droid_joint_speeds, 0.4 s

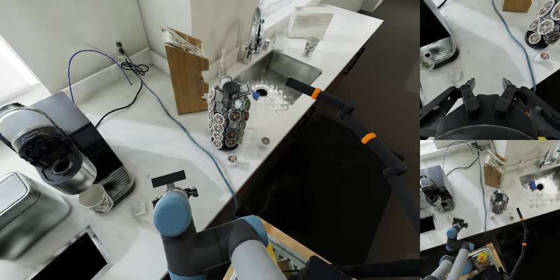R joints -217 -108 148 -159 -90 0, 380 -124 159, 38 -30 -88, -61 -79 1, 68. Camera 151 1 817, 33 -47 -82, -81 -58 0

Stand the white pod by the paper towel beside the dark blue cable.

[-0.66, 0.42, -0.29, -0.02, 0.28, -0.58, 0.20]
